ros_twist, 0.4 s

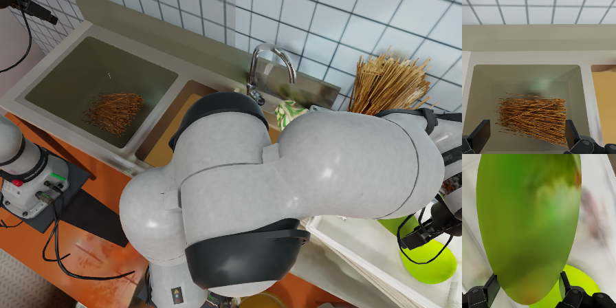R 287 -767 514, -16 3 -99, 83 -53 -15, 74. L 348 360 651, 48 -2 -88, -1 -100 2, 90. Camera -29 -447 1208, 39 21 -90, 47 -88 0

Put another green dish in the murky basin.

right_twist: {linear: {x: 0.000, y: -0.001, z: -0.004}, angular: {x: 0.00, y: 0.00, z: 0.00}}
right_gripper: {position: 0.034}
left_twist: {linear: {x: 0.000, y: 0.000, z: 0.000}, angular: {x: 0.00, y: 0.00, z: 0.00}}
left_gripper: {position: 0.090}
